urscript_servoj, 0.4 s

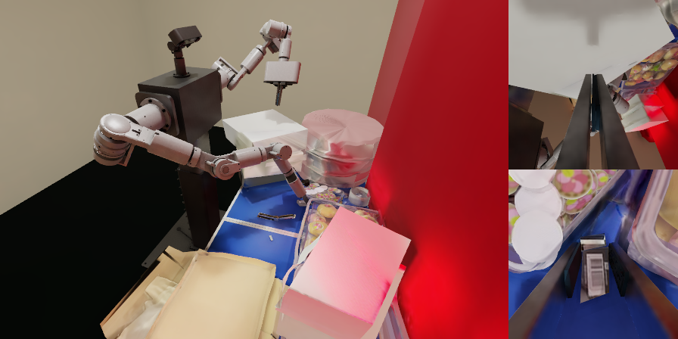R joints -36 116 45 -34 4 62 22, 562 40 20, 52 12 -85, 44 -89 14, 29. L joints -55 49 25 -106 -146 68 -140, 344 233 404, 4 -50 -87, 100 -5 8, 0. Camera 634 -874 803, -29 77 -56, 94 35 0
servoj([-0.6279, 2.0196, 0.7831, -0.5893, 0.0745, 1.0870, 0.3870]) # right
rq_move(178) # right
servoj([-0.9668, 0.8474, 0.4398, -1.8518, -2.5541, 1.1805, -2.4453]) # left
rq_move(255) # left

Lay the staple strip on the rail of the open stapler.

servoj([-0.6333, 2.0165, 0.7744, -0.5982, 0.0739, 1.0888, 0.3961]) # right
rq_move(137) # right
